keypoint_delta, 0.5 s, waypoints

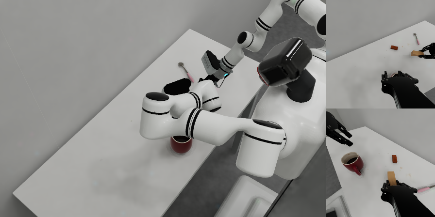R 141 1132 918, -53 84 -11, -20 0 98, 29. L 27 1043 715, -31 89 34, 85 10 51, 48. Camera 1199, 0 80 60, 100 0 0

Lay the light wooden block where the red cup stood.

R425455463517500488515500426 L445488494572494503545493579
